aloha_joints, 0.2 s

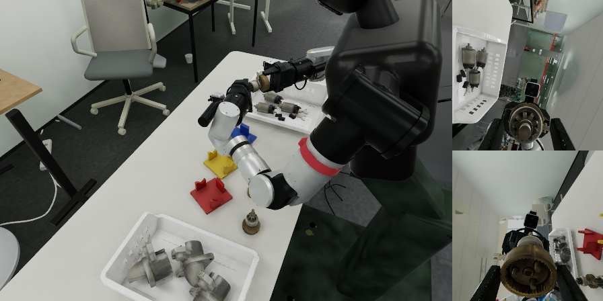R joints 5 -48 4 -108 32 -43 68, 316 -180 318, 56 83 -1, -1 0 -100, 62. L joints -39 18 -23 -90 95 51 61, 358 -104 318, 12 -98 -13, 24 -10 96, 50. Camera 41 691 913, 31 -61 -73, -89 -45 0
[-0.678, 0.317, -0.398, -1.566, 1.666, 0.891, 1.059, 0.57, 0.083, -0.834, 0.068, -1.880, 0.553, -0.752, 1.187, 0.69]

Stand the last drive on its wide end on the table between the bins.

[-0.685, 0.309, -0.406, -1.555, 1.661, 0.884, 1.062, 0.57, 0.083, -0.834, 0.068, -1.880, 0.553, -0.752, 1.187, 0.23]
